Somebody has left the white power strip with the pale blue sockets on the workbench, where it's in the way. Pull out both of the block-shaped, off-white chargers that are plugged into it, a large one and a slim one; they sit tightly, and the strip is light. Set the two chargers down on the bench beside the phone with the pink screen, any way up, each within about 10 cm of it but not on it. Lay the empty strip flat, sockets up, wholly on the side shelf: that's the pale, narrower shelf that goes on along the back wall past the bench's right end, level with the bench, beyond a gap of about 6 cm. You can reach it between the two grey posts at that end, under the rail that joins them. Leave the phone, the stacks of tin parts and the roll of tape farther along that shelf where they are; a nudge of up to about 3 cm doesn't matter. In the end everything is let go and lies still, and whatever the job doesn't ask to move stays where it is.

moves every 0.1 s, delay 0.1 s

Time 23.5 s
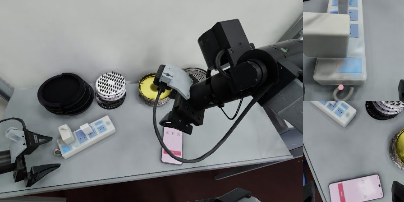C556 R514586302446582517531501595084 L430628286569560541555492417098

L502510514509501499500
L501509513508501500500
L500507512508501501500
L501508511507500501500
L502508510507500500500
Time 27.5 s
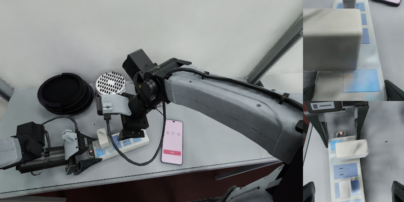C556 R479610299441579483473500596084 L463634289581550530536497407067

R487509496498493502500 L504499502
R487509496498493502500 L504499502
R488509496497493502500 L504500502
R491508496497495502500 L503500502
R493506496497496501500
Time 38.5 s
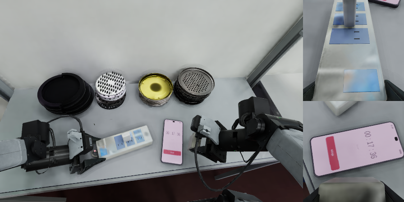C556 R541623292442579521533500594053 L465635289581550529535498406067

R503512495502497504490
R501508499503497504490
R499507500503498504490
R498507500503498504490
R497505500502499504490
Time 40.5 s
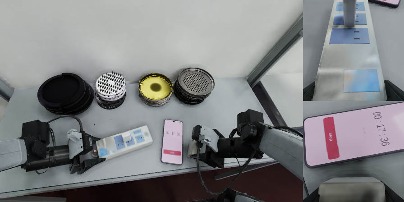C556 R543633290439577519530500595053 L465635289581550529535498406067

hold
R500500499500500500520 L500500500500500501518
R500500499500501500520 L500499500500500501518
R499485499500500500517 L501499501501500500517
R500471499 L506494501501500497500
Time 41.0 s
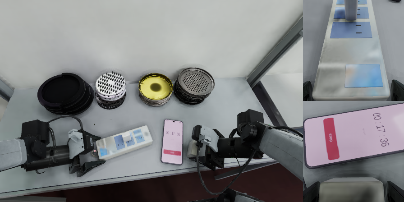C556 R543633290439577520530500595071 L464636290579554529535499406083

R500458500 L508493500501500496500
R501465502 L508493499500501495500
R486473501497495503500 L513495498500501495500
R473479500495491505500 L518496499499501495500
R475482503496491505500 L518496499499501495500
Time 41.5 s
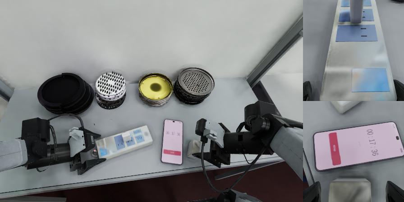C556 R540621290437576518524498597072 L466635292579554530535501406084

R472488508497491505500 L517497498499500496500
R467495510496490506500 L517498498498500496500
R464497512497489506500 L517498497498500497500
R463496520501489506500 L517499499498500499500
R462496525503488507500 L516500499497500500500
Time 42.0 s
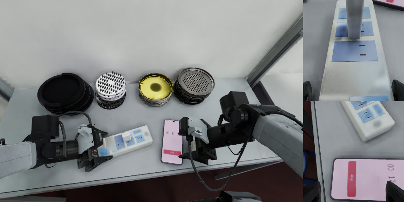C556 R528619289430572501508505600072 L471634293579553530535501406084

R463496525504489507500 L515501498497500501500
R460496525504488508500 L515502498496500501500
R458496525504488508500 L515502499497500502500
R459496524504488508500 L514502499497500502500
R458497524504488508500 L510500499
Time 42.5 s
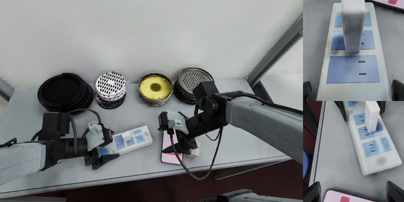C556 R513620293426566486487506599072 L476635294577558528534500406084

R457498522503487508500 L505499499
R459498521503487508500 L503498498
R460501516503490507500 L504498497
R464504511504492506500 L504498497
R467505508504494505500 L504498497501502497500
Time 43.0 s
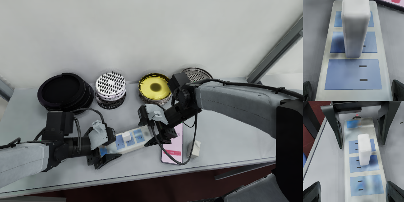C556 R498620297424560473470505595072 L477635295575560528536499407084

R475504510503497504500 L504498496
R479504511503500503500 L504498496
R480504510503501502500 L504499495
R480506509503501502500 L504499495
R483507507 L503499496
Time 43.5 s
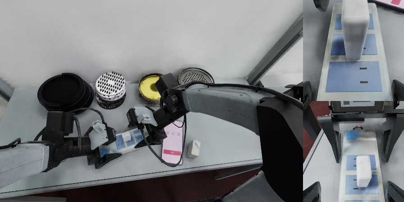C556 R490621296424558470465502593072 L477635295576559528536499407084

R486509507 L502499498
R487510505
R488512503
R488513502
R491512504
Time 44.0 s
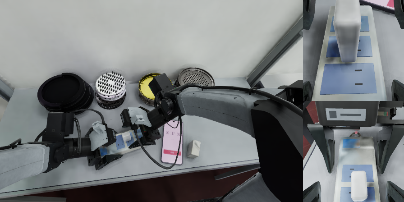C556 R486622295423557471464500593072 L478635294577558527535498406084

R494510505
R496509506
R497509505
R497510505
R497510504
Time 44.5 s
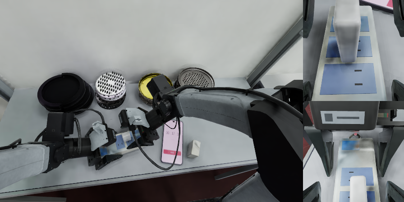C556 R485622295423557471465500594072 L478635294577558527535498406084

R498508504
R499505503
R499503502
R500502502
hold
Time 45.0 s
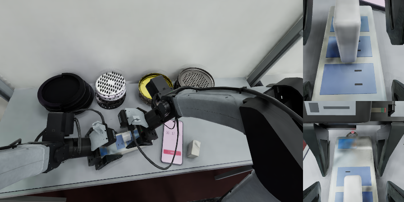C556 R484624296423557472466500594072 L478635294577558527535498406084

hold
hold
hold
hold
R500500499499500500460 L499500501500499501460
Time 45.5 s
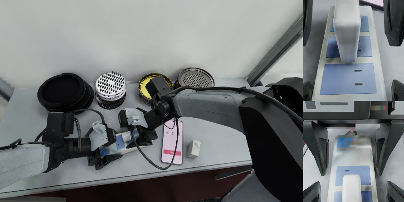C556 R484624297423558472466500594072 L478635294577558527535498406084

R500500499499500500460 L499500502500499501460
R500500499499500500460 L497507496496499502460
R500499499500500500468 L495515489493498504460
R500499499500500500478 L493521483489498506460
R500499499500500500486 L491528476486497507490
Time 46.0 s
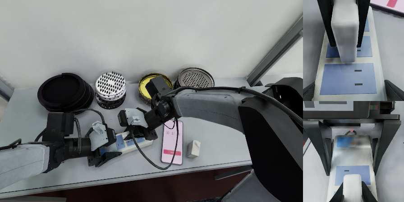C556 R484625297423558472466500594015 L478635294577558527535498406067

R499495500500500501486 L489534471483496509490
R497491502501500503486 L488540466480496510490
R497491502502500503490 L488540466480496511490
R496488503502500504490 L488538467480496510490
R496484504502500505490 L488538467480496510490
R495481505503500505490 L488538467480496510490
R495478506503500506490 L488538467480496510490
R494475507503500507490 L488538467480496510490
R494472508504500508490 L488538467480496510490
R493471509504500508490 L488538467480496510490
R492468509505500509490 L488538467480496510490
R491466510505500510490 L488538467480496510490
R491465510505500510490 L488538467480496510490
R491465509505500510490 L488538467480496510490
R491465509505500510490 L488538467480496510490
R491465509505500510490 L488538467480496510490
R491465509505500510490 L488538467480496510490
R491465509505500510490 L488538467480496510490
R491466509505500510490 L488538467480496511490
R491467509505499510490 L487539468480496511490
R490469510506499511490 L486540469480495512490
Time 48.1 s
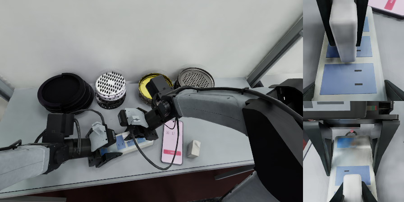C556 R485623296424559472467502594014 L479634294579555527533499406067

R489472510505498511490 L485541468479495513490
R494488506504499507490 L486538468479496512490
R506527494495500494490 L486538469480496512490
R511546491491502487490 L486539468479496512490
R511543492492502488490 L486539467479496512490
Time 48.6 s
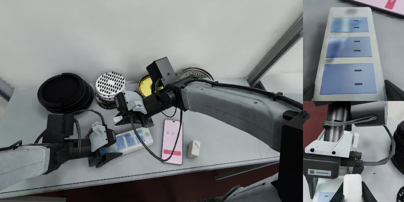C556 R479606301414545476466484593014 L479635294578556527534498406067

R509533494494502489490 L486539467479496512490
R506520498498501492490 L486539467479496512490
R504510500500501495490 L486539467479496512490
R502505500 L486539467479496512490
R501503499 L486539467479496512490
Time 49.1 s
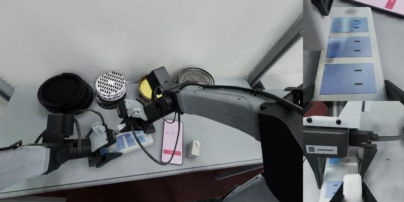C556 R481615300418551475467493594014 L479635294578556527534498406067

L486539467479496512490
L486539467479496512490
L486539467479496512490
L486539467479496512490
R514498503 L488535471481496511490
R528495508500501500490 L489530475484496510490
R539493513499503500490 L490526478486497509490
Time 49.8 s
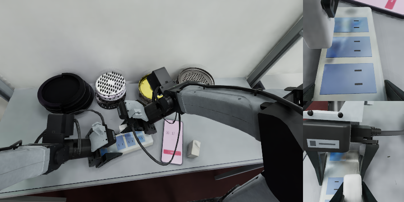C556 R485616300419553475467494594014 L479635294578556527534498406067

R542491511499507501490 L492522482488497508490
R540489508500509502490 L493517486490498507490
R538489504500511502490 L494513489493498506490
R539488502500512502490 L496509493495498504490
R540488503500513502490 L497505498497499504490
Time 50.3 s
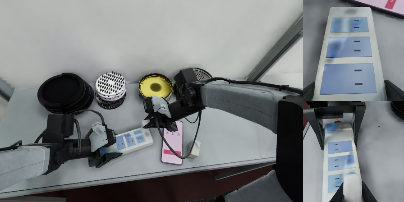C556 R503618305418555487482497598014 L479635294578556528534499406067

R539490504500513501490 L498501502499499502490
R540492503500514501490 L498501502
R540492503500514501490 L498501501
R540493503500514500490 L498501501
R540493504500514500490 L498501501
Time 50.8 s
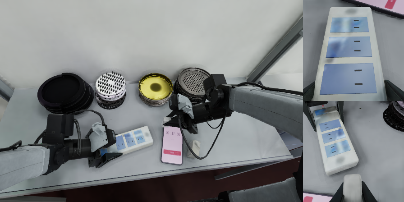C556 R519618308417555502502499600014 L479635294578556528534498406067

R540494503500514499490 L498501501
R540495502499513498490 L498501501
R539501502499512498490 L498501501
R537507502499510498490 L498501502
R528508501499507499490 L499501502
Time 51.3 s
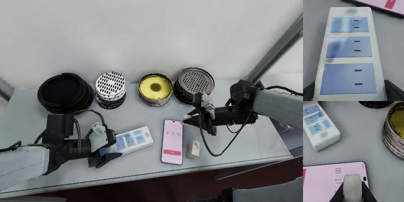C556 R538619312420557521525499597014 L479634293578557527534498406067

R519516499499503500490 L499501502
R513518499 L499502502
R510519499 L498502501
R509516501 L498502501
R507513502 L499502501
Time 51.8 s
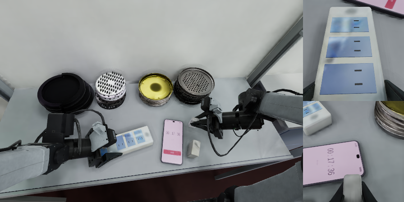C556 R544625312421557521527503596014 L479634294577557527534498406067

R505511503 L499502501
R504511502 L499502501
R503508502 L499501501
R503507502
R503507502
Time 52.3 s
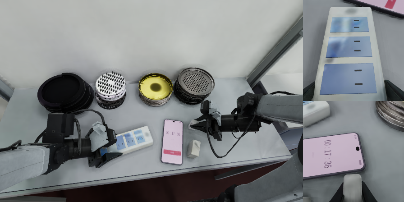C556 R545630312421557521526501596014 L479634294577557527534498406067

R502509502
R502508501
R502505502
R502502502
R502501502
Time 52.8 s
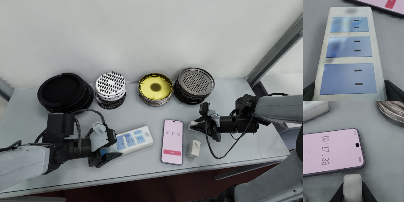C556 R545632312421557521526501596014 L479634294577557527534498406067

hold
hold
hold
hold
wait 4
R500501500500500500540 L499500500500500500532
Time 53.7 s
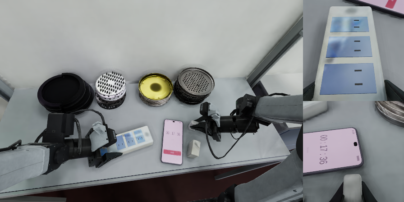C556 R545632312421557522527500596014 L479634294577558527535498406067

R500501500500500500540 L500500500500500500532
R500479500499500500540 L497481499501500500527
R500456500500500500537 L496460496501502497500
R486446497500495500531 L485446494501500498500
R474444495501491499513 L474445490499498499500
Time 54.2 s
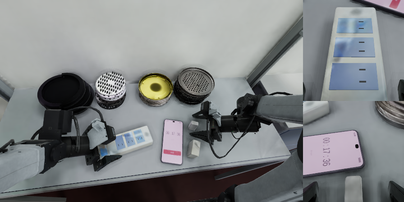C556 R546626313421557523527499596089 L475626297573560532538503408098

R460463488498487500500 L469459482495496499500
R452481483495484501500 L472472476492497499500
R453490485495485501500 L475478475492498498500
R470491491497491501500 L487484480494501497500
R470492493498492500500 L486481484497500498500
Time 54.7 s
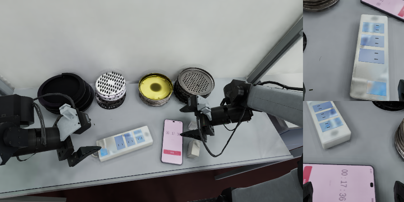C556 R529620308418558504505500600089 L460614295566565538549500413098

R466494494499490500500 L483479485498499499500
R458495493500487500500 L474474488499496500500
R454496492501485500500 L473471489499496500500
R455497495501486501500 L474471487499497500500
R458497499501488501500 L478474486498498499500
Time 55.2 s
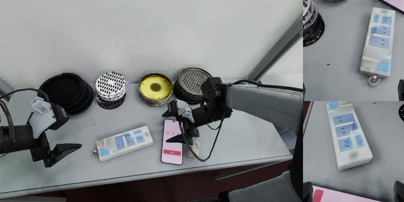C556 R516620303419558490488502599089 L448606294559569542557501418098

R469494504502492501500 L488483487498500497500
R473492506502493501500 L493487488497500496500
R475492505502494501500 L495489490498500496500
R474493504502494501500 L493487493499499496500
R476494502502494501500 L494488494500500496500
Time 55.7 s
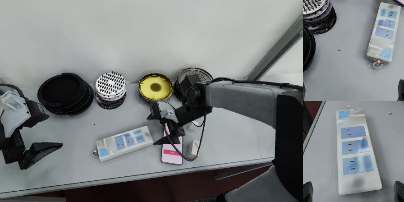C556 R505622301421558479475502597089 L439600292554572543562501421098

R480493504502496501500 L497490495500500496500
R483492505502497501500 L500491495500501496500
R484492505502497501500 L501491496500501496500
R484493505502497501500 L500492496500501496500
R484493505501497501500 L500492497500500495500
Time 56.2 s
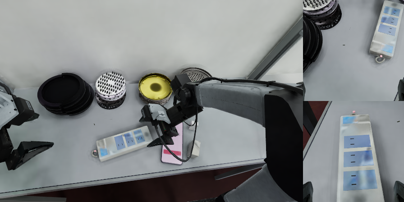C556 R500622299423558474469502595089 L435597291552573544564501423098

R485493504501497501500 L500492497501500495500
R488492505 L503493497501501495500
R490492504 L505495498501501495500
R492492505 L506496498501502495500
R492492505 L506496499501502495500
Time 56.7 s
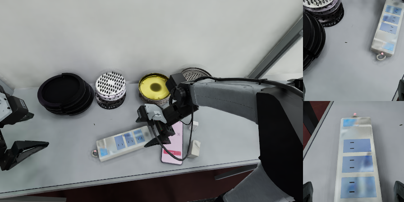C556 R498623299424558472466502594089 L433596291551574544565501424098

R492492505 L506496499502502495500
R492492505 L506496499502502495500
R494493503 L506496499502501495500
R497496502 L506496500502501495500
R499497501 L505496501502500496500
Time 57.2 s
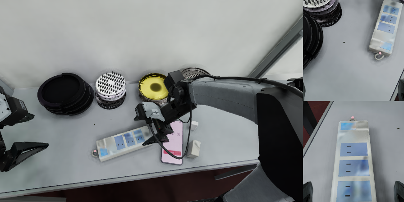C556 R496621300424558472466501594089 L433596290552574543564500423098

R499498501 L503497501502500497500
L502499501
hold
hold
hold
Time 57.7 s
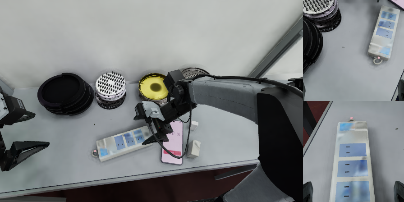C556 R496621301423558472466501594089 L434594290555571545564499423098

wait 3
R495511497
R491520495
R489527493
R492530492
R495524495
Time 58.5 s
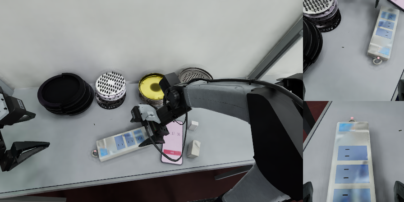C556 R493626299424557471465501594089 L435595290555571544564499423098

R497520498
R499518498
R500518497
R500518496
R501517495
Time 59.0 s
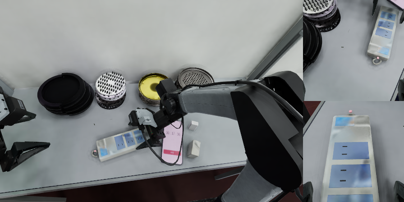C556 R491630299423557472466500594089 L435595290555571544564499423098

R501517495
R502517495
R502514495
R503511494
R503509494
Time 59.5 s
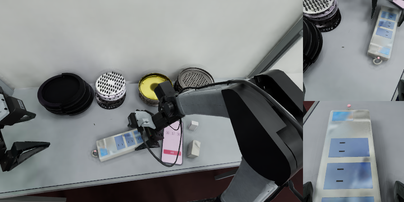C556 R490633299423557472466499594089 L434595290555571545564499423098

R503509494
R504509494
R504509494
R504507495
R502505498
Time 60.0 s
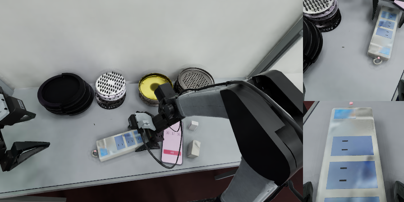C556 R491634298423557472466500594089 L434595290555571545564499423098

R501503500
R501502500
hold
hold
hold
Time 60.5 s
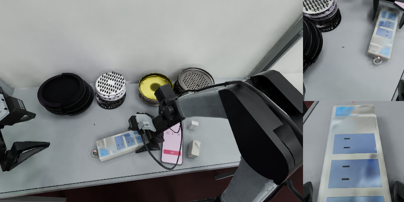C556 R491635298423557472466501594089 L434595290555571545564499423098

hold
R501500501501500500460
R501500501501500500460
R500500501501500500460
R501500501500500499460
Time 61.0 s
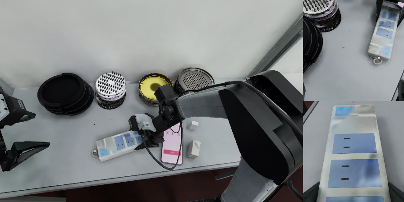C556 R491635298423557472466501594067 L434595290555571545564499423098

R501500501500500499460
R501500501500500500460
R502488500500501500490
R502475500500502499490
R508454500500505499490
R512433500500508500490
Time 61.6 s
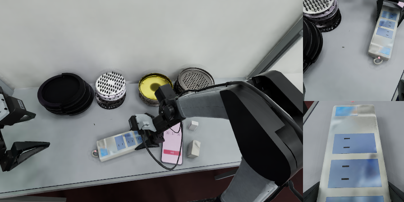C556 R492634297424559472467501594067 L434595290555571545564499423098

R516418500500511503490
R519413501499512505490
R524423502498515506490
R527434501498518506490
R529448499497521505490
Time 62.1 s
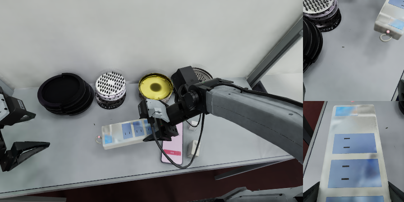C556 R500611299422562487482499598067 L434595290555571545564499423098

R529456498498523505490
R531465496497523505490
R534471497497524505490
R535473499499524506490
R536473500500524506490
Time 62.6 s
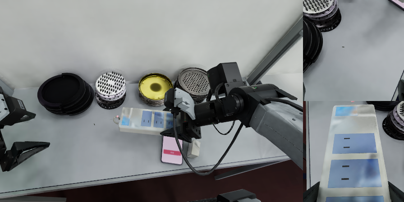C556 R517600300423562514518501598067 L434595290555571545564499423098

R535473500501524505490
R535473500502523505490
R535475500502523505490
R536477501503523505490
R535479501503522505490
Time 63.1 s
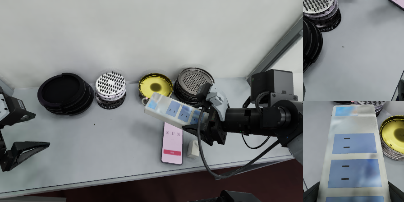C556 R532594301431562537548501588067 L434595290555571545564499423098

R535480502504522504490
R536481503504521504490
R537480504505521503490
R524481503506514502490
R524480505507513501490
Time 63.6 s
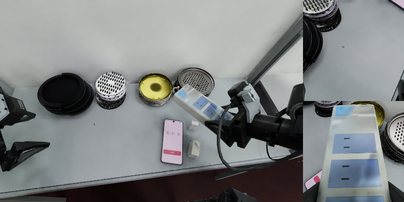C556 R551593302448563557576504565067 L434595290555571545564499423098

R529479507508515501490
R525478507508513501490
R528478509509514500490
R532478512510516499490
R527478512510513499490
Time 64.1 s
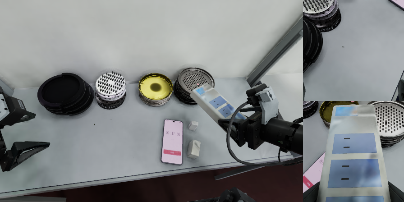C556 R562593302459564565588507548067 L434595290555571545564499423098

R534479515511515497490
R537480517511517497490
R532481516511514496490
R536484519510516496490
R539488521509518496490
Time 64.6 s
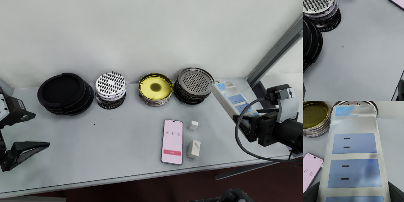C556 R573593304475564573596506528067 L434595290555571545564499423098

R534487519509515496490
R538487522510517494490
R542487525511520493490
R548491529511523493490
R552491532510525492490
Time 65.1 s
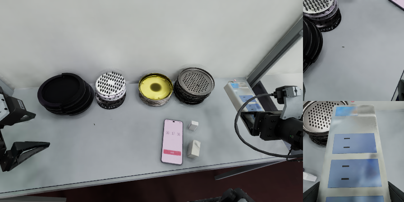C556 R583598307490566574599508507067 L434595290555571545564499423098

R542483528512519491490
R541481532513519490490
R542482535513520489490
R536480532513517490490
R540482532513519489490
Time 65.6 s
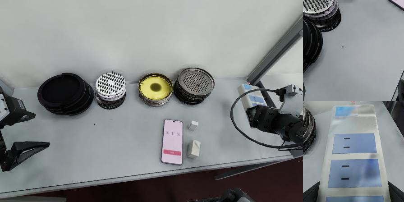C556 R594606313508569571598507482067 L434595290555571545564499423098

R545480535514522488490
R540476533514518488490
R541476533515519488490
R542472532515519487490
R541473533515519487490
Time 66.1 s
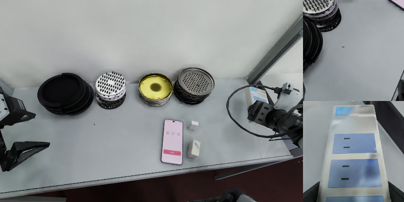C556 R603613319524572565593504462067 L434595290555571545564499423098

R534469529515514488490
R534462528517513487490
R533458530518512487490
R532459531517511487490
R530459530516510487490
